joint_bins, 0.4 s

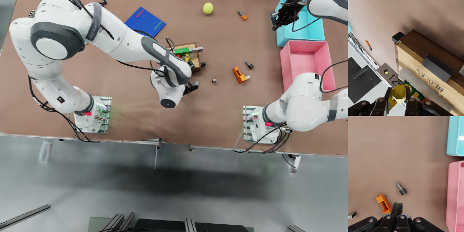R joints 75 -50 -54 -140 -39 102 43, 396 -465 292, -1 1 -100, 0 -100 -1, 1. L joints -42 24 -40 -128 101 115 -12, 263 -41 144, 84 -26 -48, -18 69 -70, 22. Camera -246 9 1035, 22 1 -98, 6 -100 0

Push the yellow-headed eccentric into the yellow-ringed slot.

128 127 128 128 128 128 128 0 125 135 131 130 133 125 124 1
